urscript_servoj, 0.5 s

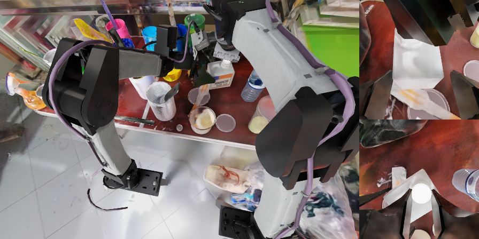R joints 21 124 119 -48 25 28, 493 1 177, 68 -10 -72, -13 -99 1, 28. L joints -12 111 67 13 62 25, 455 50 135, 37 -90 -24, -92 -39 4, 86. Camera 52 -3 562, 37 21 -90, 33 -94 -9
servoj([0.3656, 2.1700, 2.0846, -0.8389, 0.4423, 0.4957]) # right
rq_move(173) # right
servoj([-0.2030, 1.9391, 1.1752, 0.2310, 1.0778, 0.4393]) # left
rq_move(3) # left

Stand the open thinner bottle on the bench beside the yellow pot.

servoj([0.3656, 2.1700, 2.0838, -0.8388, 0.4418, 0.4946]) # right
rq_move(255) # right
servoj([-0.2415, 1.9676, 1.1681, 0.3540, 0.9990, 0.3694]) # left
rq_move(1) # left
